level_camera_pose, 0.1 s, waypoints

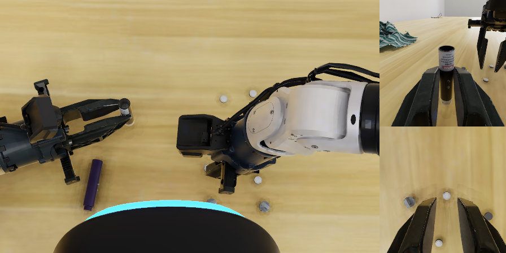R 37 808 211, -37 93 2, 8 1 100, 19. L -66 773 257, 95 -1 32, 32 -1 -95, 12. Camera 842, 1 95 30, 100 -1 0
R509702303463593502508501600019 L483693314595499532532499405012

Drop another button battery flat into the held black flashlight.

R509702302463593502507501600020 L483693314595500531531499405000
